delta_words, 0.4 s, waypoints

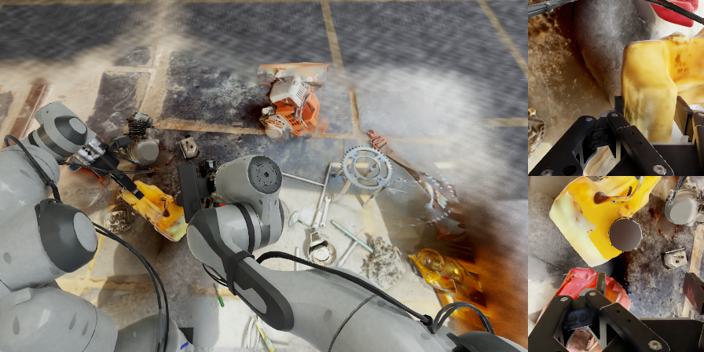R -164 714 343, -50 81 30, -17 -44 88, 76. L -405 865 399, 52 76 -39, 60 -65 -47, 52. Camera 1071, 1 88 48, 100 -1 0

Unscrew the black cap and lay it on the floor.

R left 8 down 8 away 4 tipright 1 close 1 L right 10 up 2 near 2 tipnear 1 ccw 5 tipright 1 close 40
